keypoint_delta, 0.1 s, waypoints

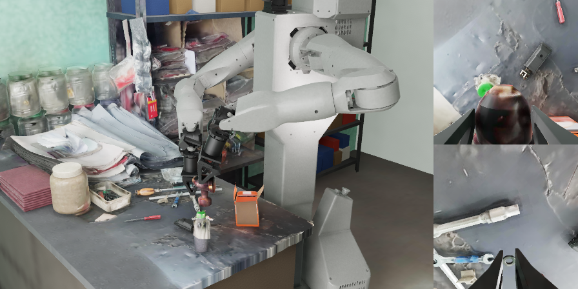R -90 803 1694, 0 100 1, -7 1 -100, 11. L -46 642 1464, -35 93 5, 4 -4 100, 52. Camera 885, 0 34 94, 100 0 0

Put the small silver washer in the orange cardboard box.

R556450479497500485499499508 L452494450495501455498496535
